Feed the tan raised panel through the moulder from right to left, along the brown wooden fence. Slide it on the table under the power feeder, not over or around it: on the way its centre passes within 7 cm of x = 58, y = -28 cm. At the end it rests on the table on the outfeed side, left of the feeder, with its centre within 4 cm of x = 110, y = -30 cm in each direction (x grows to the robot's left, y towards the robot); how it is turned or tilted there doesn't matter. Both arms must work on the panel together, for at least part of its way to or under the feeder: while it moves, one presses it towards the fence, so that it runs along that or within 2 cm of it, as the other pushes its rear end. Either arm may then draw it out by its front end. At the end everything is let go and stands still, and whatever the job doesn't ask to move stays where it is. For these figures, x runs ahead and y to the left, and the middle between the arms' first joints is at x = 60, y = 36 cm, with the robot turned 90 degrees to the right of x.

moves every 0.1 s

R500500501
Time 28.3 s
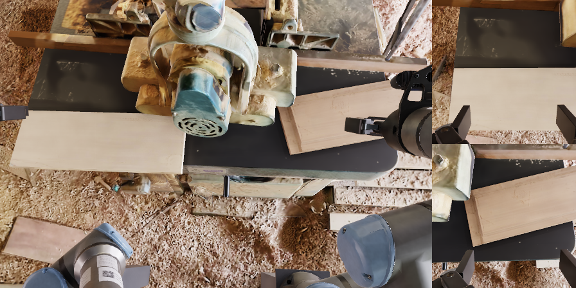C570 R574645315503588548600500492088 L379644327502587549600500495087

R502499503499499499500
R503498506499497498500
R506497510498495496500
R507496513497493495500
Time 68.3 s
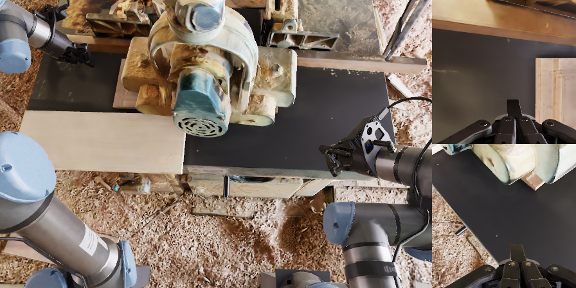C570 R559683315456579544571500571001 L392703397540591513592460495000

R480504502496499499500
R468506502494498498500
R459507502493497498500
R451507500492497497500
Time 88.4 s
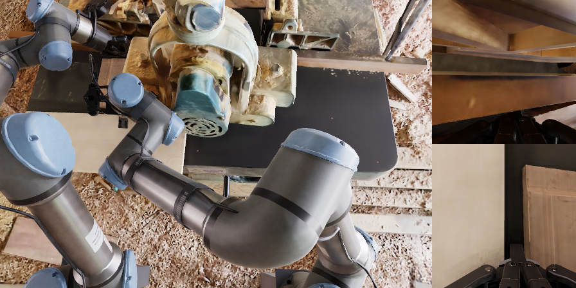C570 R417714360467590529505471596000 L421714413555582514584445495000

R503501500 L503500500
R503500500 L503500500
R502500499
R501500500
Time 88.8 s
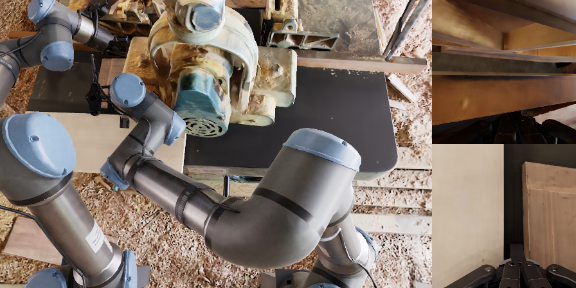C570 R418714360467590529505471596000 L422714412555582514584445495000

R500501501 L500500500
R500501502
R500501502 L500500499
R500502503
R500503503 L500500498
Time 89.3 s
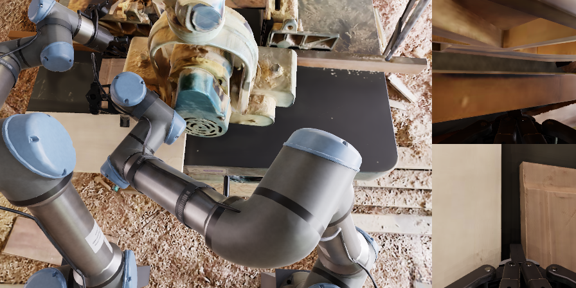C570 R418713361467590529505471596000 L422714412555582514584445495000

R500503503
R499502502 L499500498
R500502502
R500503502
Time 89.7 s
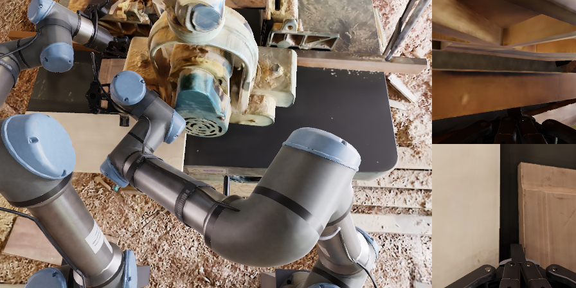C570 R417713361466590528505471596000 L421714412555582514584445495000

R501503502
R501503502
R501503502
R501503502
R501503502
R501503502
R501503502
R501503502
R501503502
R501503502
R501503502
R501503502
R501503502
R500503503 L498501499
R498503503 L497501499
R496503503 L495501499
R495503502 L493501499
R500500500 L500500500
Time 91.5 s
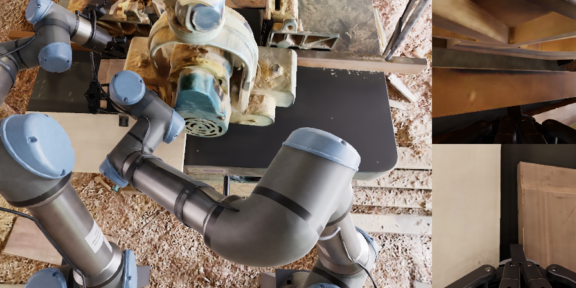C570 R416713361466590528505472596000 L420714412555582514583445495000

R500500500 L500500500
R508501499 L507500499
R504501502 L505500499
R504502500 L504500500
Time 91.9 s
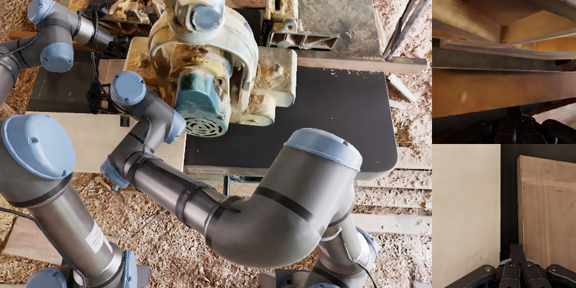C570 R418713361467590529505471596000 L422714412555582514583445495000

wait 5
R500501499 L500500501
R501502499 L500501502
R501503498 L501501503
R500503498 L501501503
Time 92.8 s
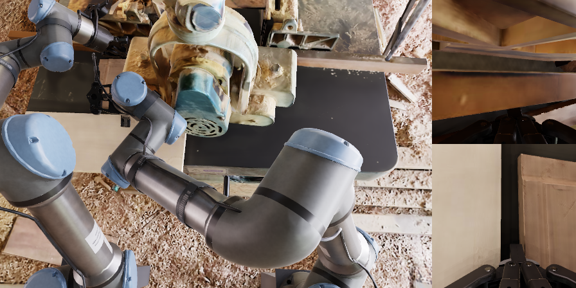C570 R418713361467590529505471596000 L422713412555582514584445495000

R500503497 L501501502
R499502498
R499501498 L500502501
L500502501
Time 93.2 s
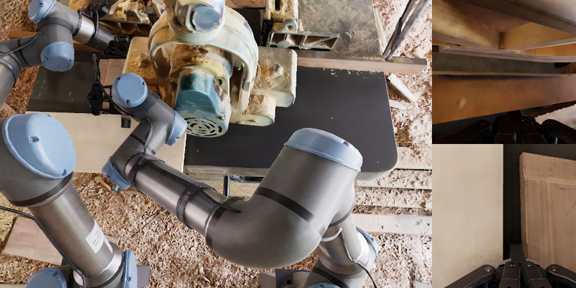C570 R418714360467590529505471596000 L422714413555582514584445495000

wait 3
R499501500 L500500500
R499501502 L500500499
R499501502
R500502502 L500500498
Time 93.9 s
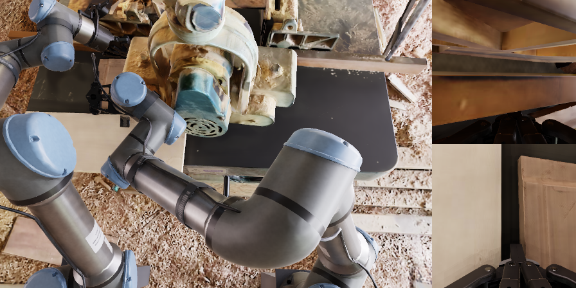C570 R418713361466590529505471596000 L422714412555582514584445495000

R501503502 L500500498
R501503503 L500500497
R500502502 L500499498
R500502501 L500499498
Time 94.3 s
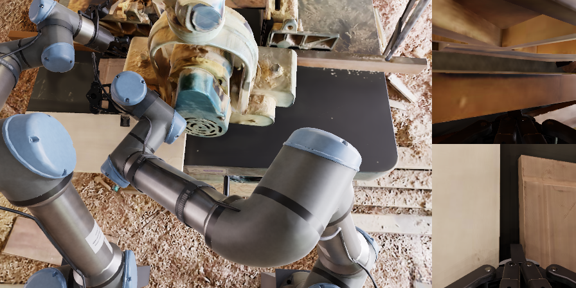C570 R418714361466590529505471596000 L422714412555582514584445495000

R501502501
R501502501
R501502501
R501502501
R501502501
R501502501
R501502501
R501502501
R501502501
R501502501
R501502501
R501502501
R501502501
R501502501
R501502501
R501502501
R501502501
R501502501
R501502501
R501502501
R499502501 L499499499
R498502501 L497499499
R495502501 L494499499
R494503501 L493500499
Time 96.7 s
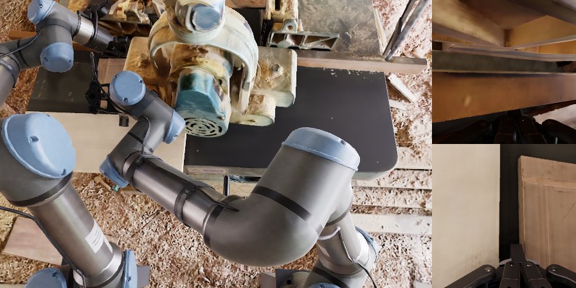C570 R417713361466590529505471596000 L421714412555582514584445495000

R492503502 L491500499
R492503502 L490500499
R491503502 L489500499
R491503501500500501500 L489500499
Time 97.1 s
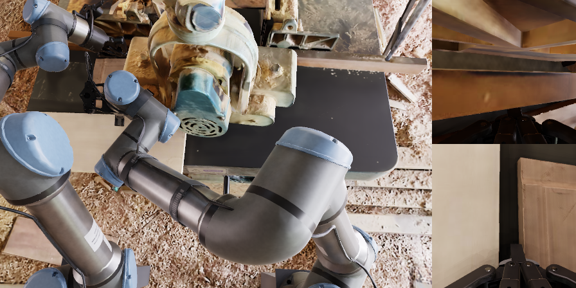C570 R413713362466590529505471596000 L418714412555582514583445495000

R490503501 L489500500
R490503502500500502500 L488500500
R489503502500499502500 L488501500
R490503501500499503500 L489501500
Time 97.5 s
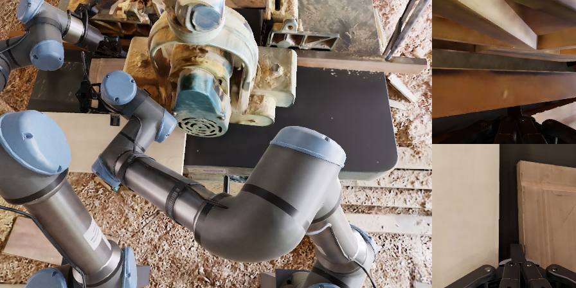C570 R410713362464589529505471596000 L414713413555582514584445495000

R489502501 L489502499
R489502501500500502500 L489502499
R488502501499499502500 L488502499
R489503501499499503500 L489501500
